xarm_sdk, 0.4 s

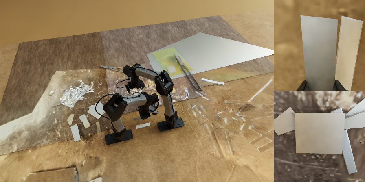R 307 4 106, 0 1 -100, 15 -99 -1, 98. L 87 -5 56, -1 4 -100, -100 -2 1, 23. Camera -450 184 1130, 58 -15 -80, -24 -97 0
right.set_servo_cartesian([307.5, 3.8, 106.1, -179.7, 0.1, 8.7])
right.set_gripper_position(845)
left.set_servo_cartesian([86.8, -5.5, 56.1, 179.6, 2.2, -88.7])
left.set_gripper_position(197)

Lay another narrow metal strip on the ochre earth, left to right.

right.set_servo_cartesian([300.6, 3.6, 101.9, -180.3, 0.5, 8.5])
right.set_gripper_position(850)
left.set_servo_cartesian([85.3, -10.4, 58.2, 180.1, 0.9, -89.8])
left.set_gripper_position(159)
